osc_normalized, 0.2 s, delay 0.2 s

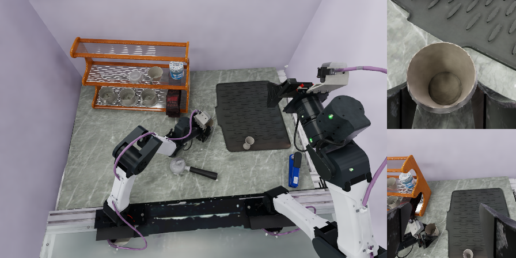R 257 -260 487, 100 6 -3, 5 -98 -17, 87. L 381 -81 26, 56 -77 -30, -81 -59 -1, 61. Camera -100 17 957, 45 -3 -89, -7 -100 0

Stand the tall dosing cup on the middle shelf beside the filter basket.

[0.000, 0.000, 0.000, 0.000, 0.000, 0.000, -1.00, -0.007, 0.026, 0.140, 0.002, 0.012, 0.006, 0.12]
